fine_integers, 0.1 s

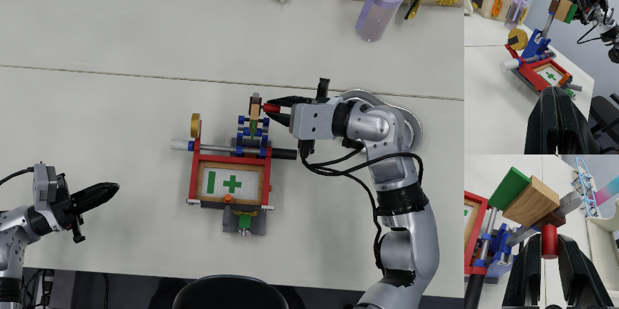R 366 -47 197, 28 88 -39, 86 -5 51, 13. L 239 201 141, 46 -89 -2, -76 -41 51, 0. Camera 68 2 925, 29 1 -96, 5 -100 0
36611,-4712,19721,-14120,-18781,-14701,1332,23933,20065,14066,16531,-4732,11672,0

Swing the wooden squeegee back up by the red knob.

37587,-4836,19402,-14113,-18872,-14629,1042,23934,20047,14069,16517,-4744,11680,0
